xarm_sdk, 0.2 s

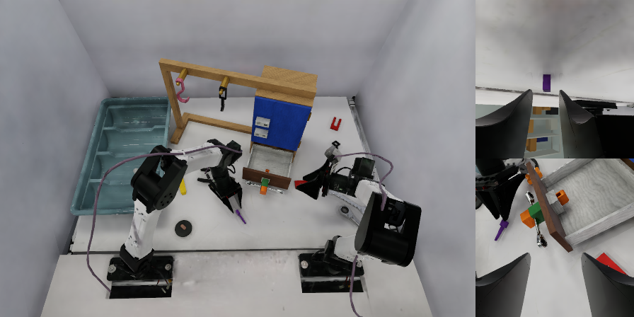R 256 -236 106, 46 86 -24, 76 -52 -39, 59. L 200 3 29, -35 -21 -91, 55 -84 -2, 32. Camera -167 10 942, 53 -2 -85, -2 -100 1
right.set_servo_cartesian([256.0, -235.9, 106.0, -121.1, -62.7, 0.0])
right.set_gripper_position(541)
left.set_servo_cartesian([199.5, 2.8, 29.4, -179.0, 24.1, 33.5])
left.set_gripper_position(295)

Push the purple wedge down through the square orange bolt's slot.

right.set_gripper_position(548)
left.set_servo_cartesian([197.8, 2.0, 20.6, -179.0, 24.1, 33.5])
